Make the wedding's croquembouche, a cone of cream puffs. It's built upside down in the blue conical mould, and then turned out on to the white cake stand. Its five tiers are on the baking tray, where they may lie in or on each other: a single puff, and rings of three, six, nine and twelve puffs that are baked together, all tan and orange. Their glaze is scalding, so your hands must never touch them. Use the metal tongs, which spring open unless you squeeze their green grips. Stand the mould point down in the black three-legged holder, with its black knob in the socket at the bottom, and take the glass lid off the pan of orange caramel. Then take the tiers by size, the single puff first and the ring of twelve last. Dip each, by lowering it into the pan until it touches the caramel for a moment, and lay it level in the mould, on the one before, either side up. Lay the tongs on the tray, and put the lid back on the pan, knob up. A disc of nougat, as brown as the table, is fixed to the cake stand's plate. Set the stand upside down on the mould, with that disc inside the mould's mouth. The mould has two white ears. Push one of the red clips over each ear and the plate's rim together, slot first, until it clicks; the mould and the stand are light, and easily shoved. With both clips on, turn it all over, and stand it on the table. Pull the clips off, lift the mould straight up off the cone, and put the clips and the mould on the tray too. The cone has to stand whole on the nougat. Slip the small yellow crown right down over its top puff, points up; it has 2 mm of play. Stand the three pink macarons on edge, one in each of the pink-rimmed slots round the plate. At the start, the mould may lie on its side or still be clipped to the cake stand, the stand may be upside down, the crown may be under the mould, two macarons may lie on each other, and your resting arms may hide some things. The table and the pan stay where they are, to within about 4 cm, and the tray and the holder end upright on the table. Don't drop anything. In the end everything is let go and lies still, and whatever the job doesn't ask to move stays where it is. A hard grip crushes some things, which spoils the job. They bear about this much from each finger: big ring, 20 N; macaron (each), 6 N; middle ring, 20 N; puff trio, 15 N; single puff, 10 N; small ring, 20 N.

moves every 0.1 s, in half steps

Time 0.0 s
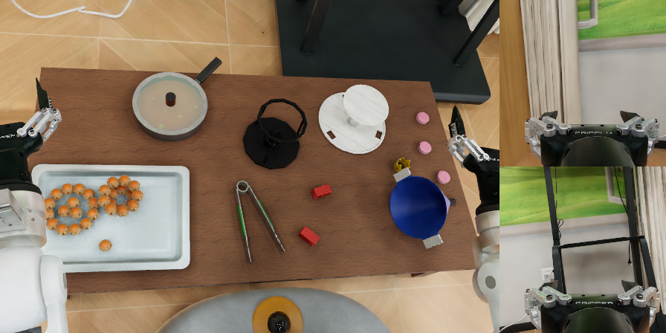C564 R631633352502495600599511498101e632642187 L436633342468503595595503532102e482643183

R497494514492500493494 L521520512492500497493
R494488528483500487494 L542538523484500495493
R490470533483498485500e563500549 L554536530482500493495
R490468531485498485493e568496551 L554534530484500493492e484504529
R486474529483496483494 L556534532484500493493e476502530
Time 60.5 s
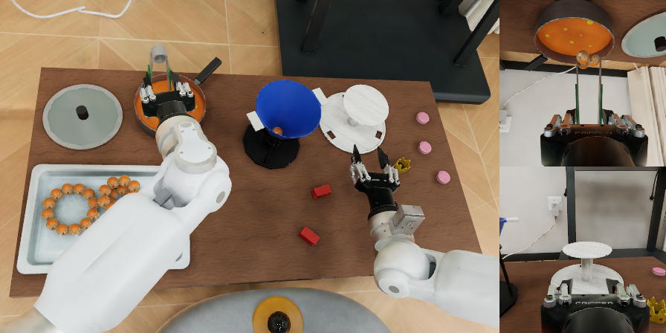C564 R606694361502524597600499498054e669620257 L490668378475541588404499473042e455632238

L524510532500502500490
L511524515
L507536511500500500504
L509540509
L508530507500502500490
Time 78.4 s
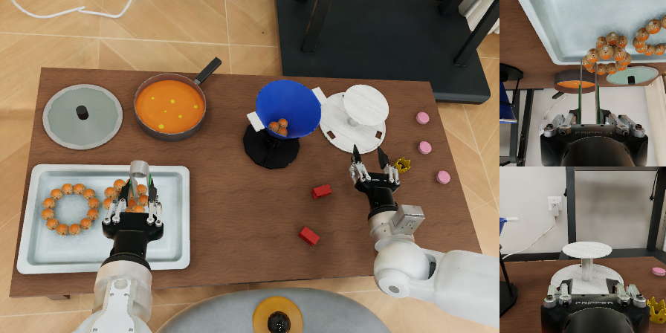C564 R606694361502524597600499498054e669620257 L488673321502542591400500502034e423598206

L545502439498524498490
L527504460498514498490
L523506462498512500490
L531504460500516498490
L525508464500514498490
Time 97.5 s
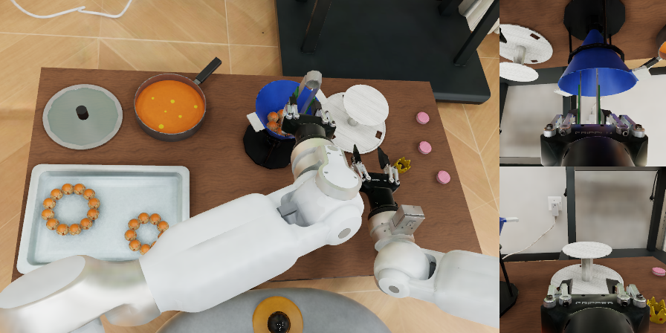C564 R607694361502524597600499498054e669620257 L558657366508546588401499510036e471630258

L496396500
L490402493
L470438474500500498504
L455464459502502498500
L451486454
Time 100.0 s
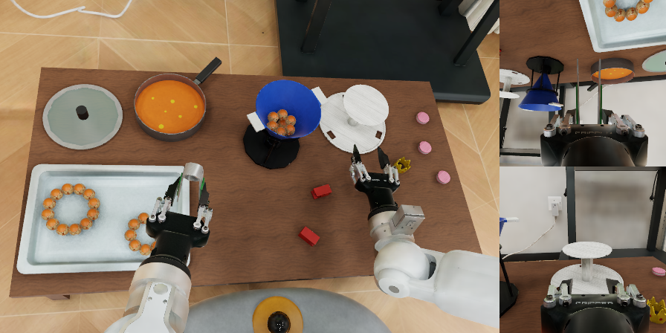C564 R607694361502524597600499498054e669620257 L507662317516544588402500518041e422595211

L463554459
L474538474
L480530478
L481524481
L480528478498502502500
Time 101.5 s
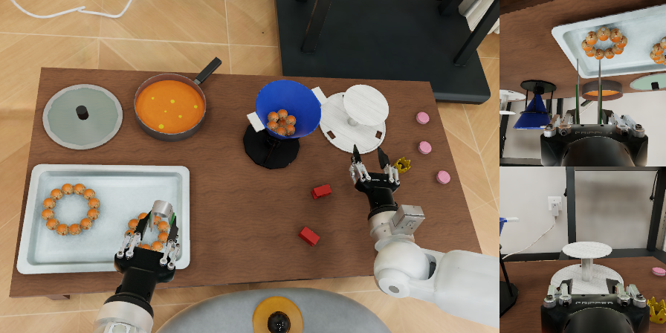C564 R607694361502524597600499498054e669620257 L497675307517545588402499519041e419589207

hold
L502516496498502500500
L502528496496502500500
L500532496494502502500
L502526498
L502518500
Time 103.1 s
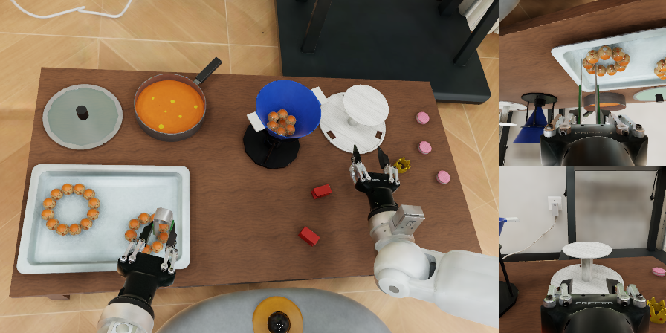C564 R607694361502524597600499498054e669620257 L498684307518548586402499521034e421593208

L500502498498500500488
hold
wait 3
L500466500
L500432500
L504418524
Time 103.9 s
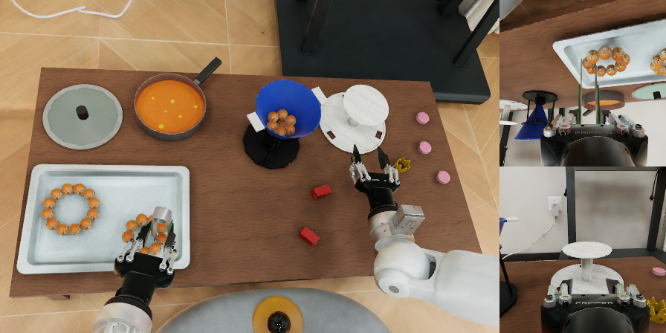C564 R607694361502524597600499498054e669620257 L497678306518550585402499521034e420589208

L507428545
L507454567
L506474579
L504484583506502498490
L500486556
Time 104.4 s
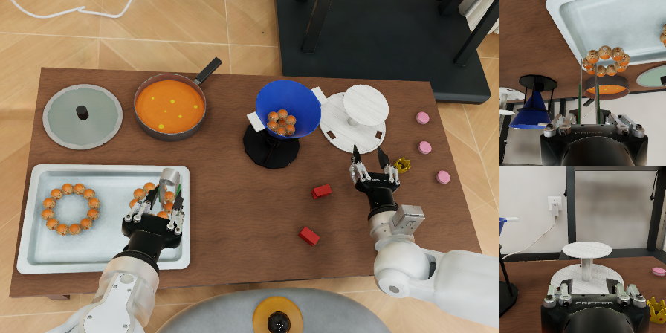C564 R607694361502524597600499498054e669620257 L499672320520549585403500522034e420591211

L498488556
L503492568
L502484584504500500490
L498484556
L498486556
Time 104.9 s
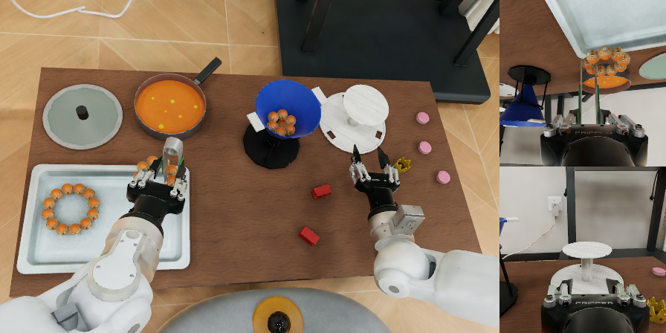C564 R607694361502524597600499498054e669620257 L500672333520549585403500523034e422597216

L503492568502502500490e517536519
L502486584e520542526
L494486558
L498488556
L503490568502502498490
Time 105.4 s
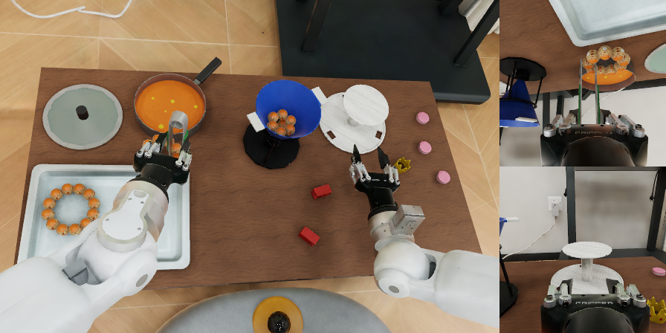C564 R607694361502524597600499498054e669620257 L502672348522550584403500525034e426604221

L502484584
L492486556
L498488554
L503492566502500500490
L502486582
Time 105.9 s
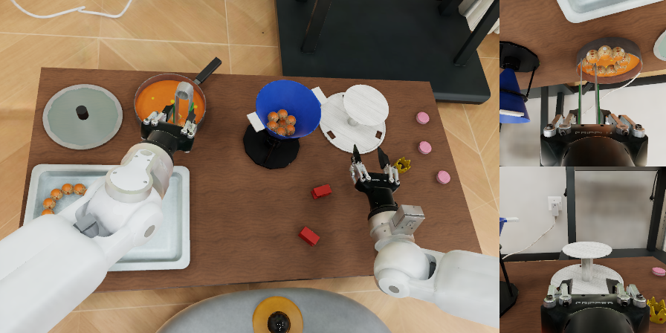C564 R607694361502524597600499498054e669620257 L503672363523550584403500526034e431610230

L496486558
L496490556502500500490
L499496566
L499492574
L497510548504500500490
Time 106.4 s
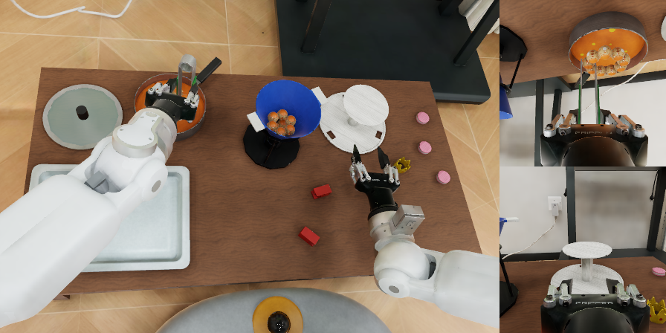C564 R607694361502524597600499498054e669620257 L504672377524549584404501527034e437613239

L496524526
L495530514
L499520512
L499516508
L500514506
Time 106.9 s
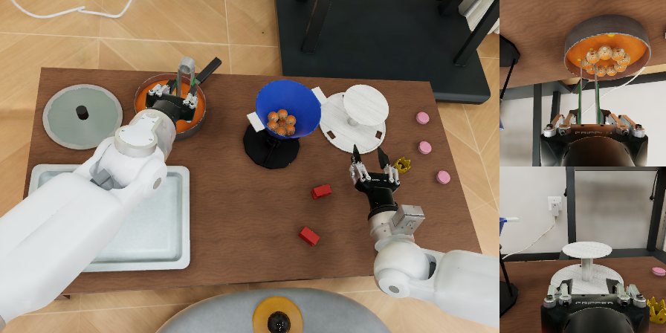C564 R607694361502524597600499498054e669620257 L503678380524549584404500527034e439616241

L500512502
L500510502
L500510504
L502510504
L502506502
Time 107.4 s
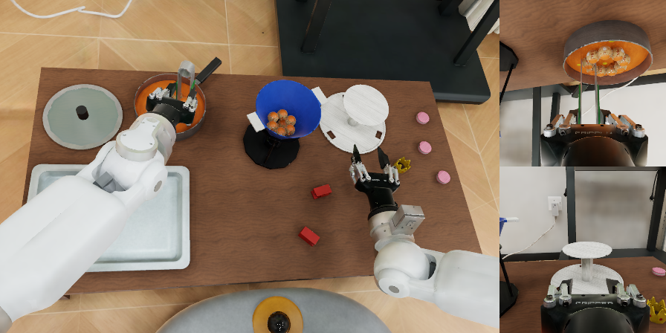C564 R607694361502524597600499498054e669620257 L503681380524548584404500527034e440617242

hold
hold
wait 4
L500460498
L500418498
L508380507
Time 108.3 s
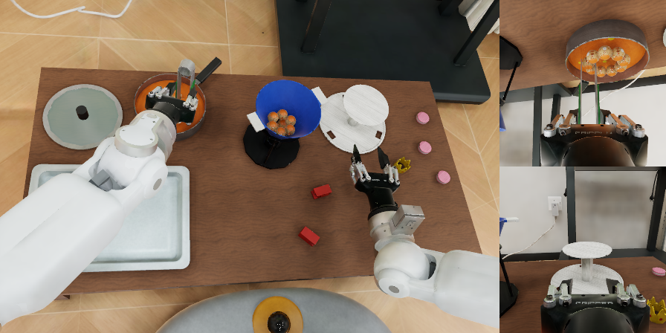C564 R607694361502524597600499498054e669620257 L503675378523551583404500527034e438614241

L517362511506500498490
L526366506
L530368504
L540382501506502500490
L548394497506502500490
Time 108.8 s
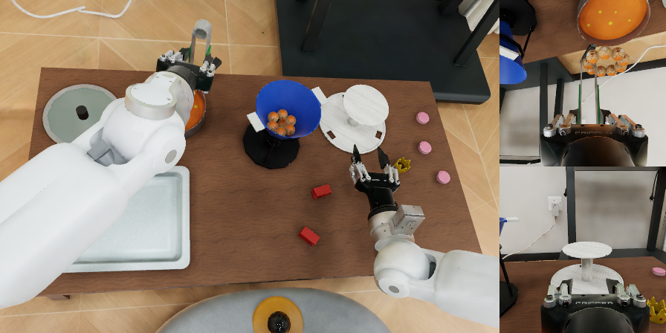C564 R607694361502524597600499498054e669620257 L510649377523551583404500526034e436610243

L561420492
L567436491
L555456492
L555464492
L561472488e522504532
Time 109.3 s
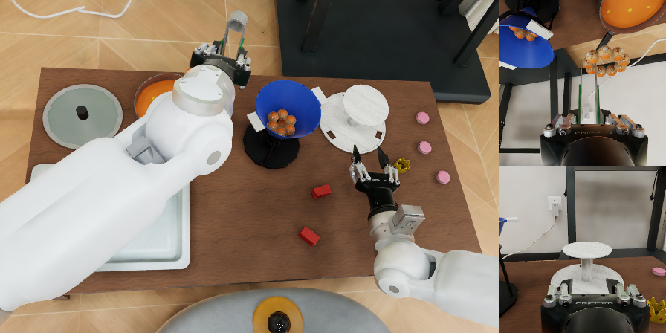C564 R607694361502524597600499498054e669620257 L524640374522550584404499526034e441613249

L571476485e524502534
L571480485
L571482485
L577486484
L547488491e518496525
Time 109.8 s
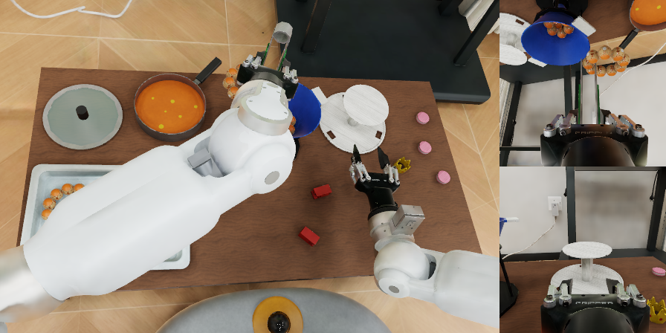C564 R607694361502524597600499498054e669620257 L541639370523550584404500527034e450617256

L545490491e516492527
L551486492
L569490485
L545492491
L530500496
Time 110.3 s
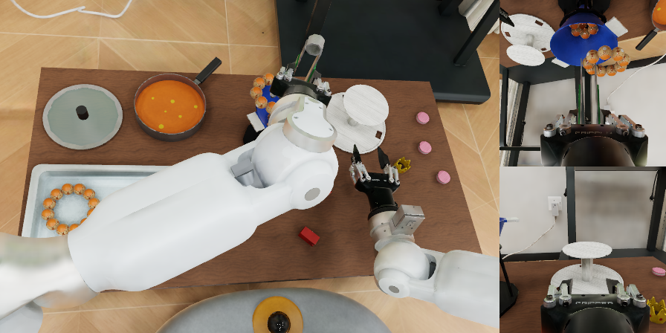C564 R607694361502524597600499498054e669620257 L553639366524549584404499527034e456618262

L526504498e513496517
L529504494e513494519
L522498498
L518494501
L514494501
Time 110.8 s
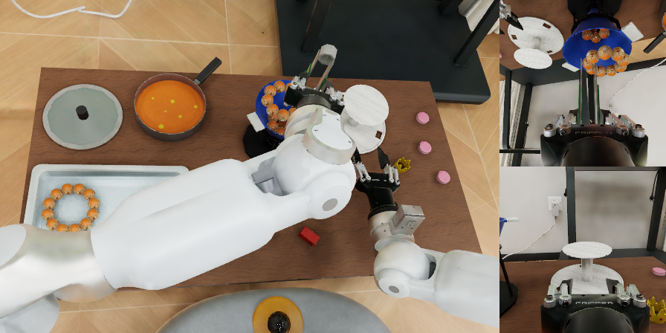C564 R607694361502524597600499498054e669620257 L559642365524550584404499527034e460619264

L510496501
L510498501
L512498501
L512496501
L506494502e499492508
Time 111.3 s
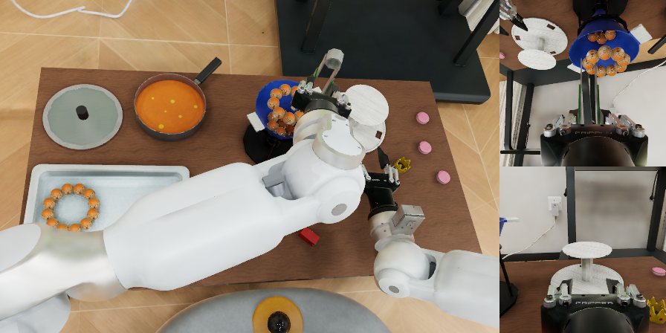C564 R607694361502524597600499498054e669620257 L563644364524550584404500527034e463620265

L500492504e495490508
L496486506
L496486506
L496488506
L498488506
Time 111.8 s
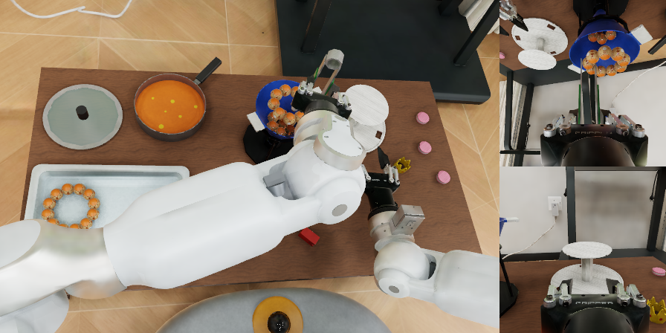C564 R607694361502524597600499498054e669620257 L562643364523549584404499527034e462619266

L498492504
L500496502
hold
hold
L500516502
L500530502
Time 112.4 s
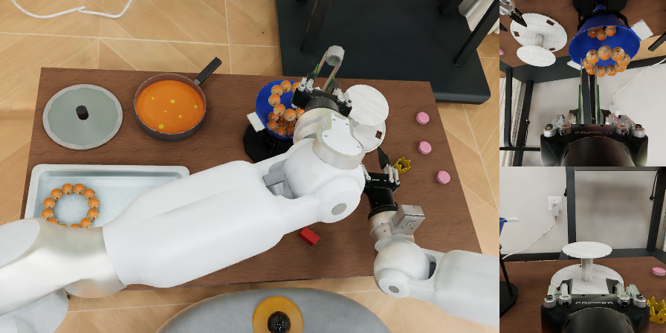C564 R607694361502524597600499498054e669620257 L562643365524548585404500527034e462619266

L498542498
L498540498
L500528498
L500522498
L500522496
